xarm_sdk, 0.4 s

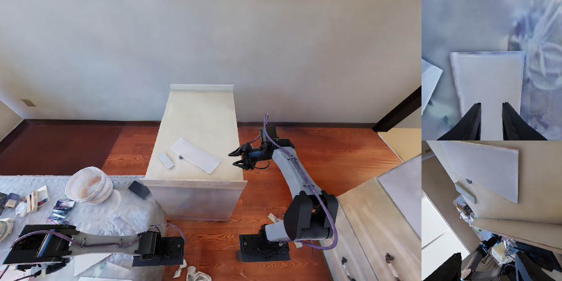R 307 -99 430, 19 79 -59, -52 -43 -74, 44. L -23 688 84, -5 8 -100, 90 44 -1, 17. Camera -78 30 1046, 63 -4 -78, -3 -100 2
right.set_servo_cartesian([306.8, -98.6, 430.0, -128.4, 19.1, -28.1])
right.set_gripper_position(417)
left.set_servo_cartesian([-22.9, 688.1, 83.5, -179.7, -5.3, 116.2])
left.set_gripper_position(161)

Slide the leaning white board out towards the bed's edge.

right.set_servo_cartesian([306.8, -98.6, 430.0, -128.4, 19.0, -28.0])
right.set_gripper_position(426)
left.set_servo_cartesian([-44.3, 717.6, 40.3, -179.7, -5.3, 116.5])
left.set_gripper_position(169)
